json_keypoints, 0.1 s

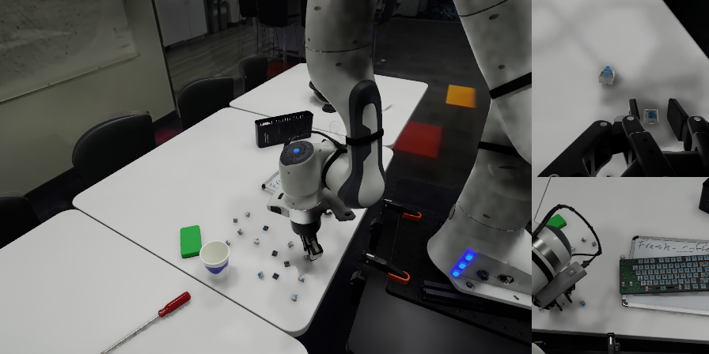R 325 54 27, -12 -13 -98, -72 69 0, 34. Camera 154 567 689, 41 -68 -60, -87 -50 -2
{"arm": {"points": [338.8, 69.2, 145.0, 344.3, 35.0, 26.9, 305.2, 72.5, 26.7]}}

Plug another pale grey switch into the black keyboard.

{"arm": {"points": [337.0, 67.8, 146.2, 342.1, 34.2, 28.1, 303.4, 71.3, 28.0]}}
